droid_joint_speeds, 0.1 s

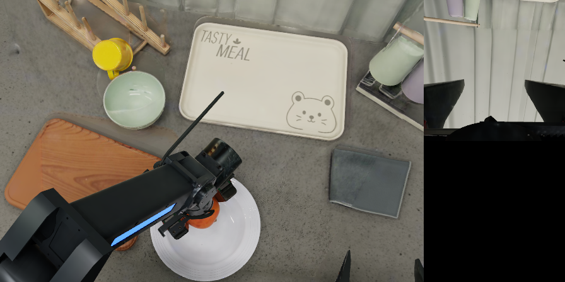R joints 0 3 0 0 1 -3, 247 -259 307, 100 -2 -7, 2 100 -5, 86. L joints -36 135 86 -37 1 -80, 341 1 59, 3 -6 -100, -69 72 -6, 71. Camera 182 -38 862, 36 4 -93, 11 -99 0

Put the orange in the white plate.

[0.00, 0.00, 0.00, 0.00, 0.00, 0.00, 0.00, -0.14, -0.03, -0.15, 0.08, -0.01, -0.14, 0.36]
